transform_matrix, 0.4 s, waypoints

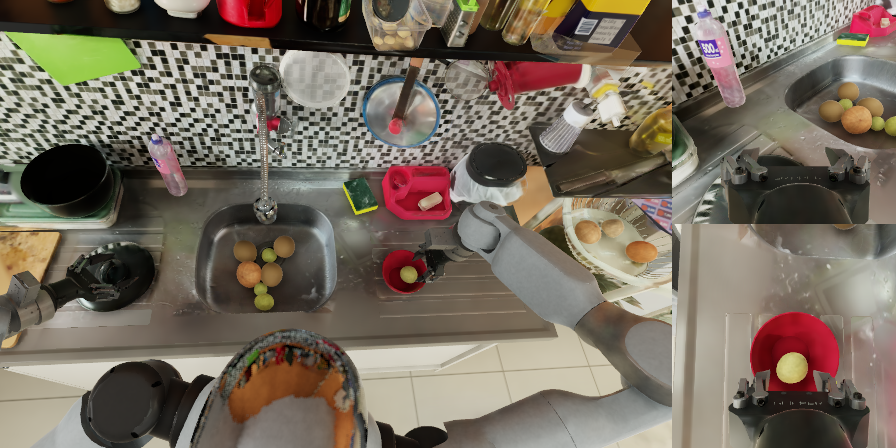R 458 -223 182, 4 20 -98, 95 29 10, 55. L 260 484 208, 76 -32 -57, -44 -89 -9, 84. Camera -2 -3 1113, 50 2 -87, 23 -97 11
right matrix: -0.300 0.953 0.038 0.458 0.937 0.287 0.200 -0.223 0.180 0.095 -0.979 0.182; gripper: 0.055
left matrix: 0.475 -0.443 0.760 0.260 -0.322 -0.892 -0.318 0.484 0.819 -0.094 -0.567 0.208; gripper: 0.084

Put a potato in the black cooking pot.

right matrix: -0.298 0.954 0.043 0.439 0.937 0.283 0.203 -0.224 0.181 0.101 -0.978 0.221; gripper: 0.057
left matrix: 0.264 -0.796 0.544 0.355 -0.660 -0.561 -0.501 0.386 0.704 -0.227 -0.673 0.165; gripper: 0.085
